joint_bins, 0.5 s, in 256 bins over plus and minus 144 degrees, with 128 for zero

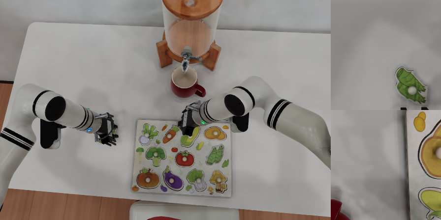R joints 60 109 -145 -48 86 45 135, 351 10 16, 5 39 -92, -99 13 0, 0. L joints -30 -95 113 73 -58 -77 -122, 324 221 38, 3 -20 -98, 99 14 0, 25. Camera 156 18 836, 28 5 -96, 0 -100 -5

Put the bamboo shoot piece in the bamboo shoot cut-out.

128 128 128 128 128 128 128 0 129 128 128 124 128 131 132 92
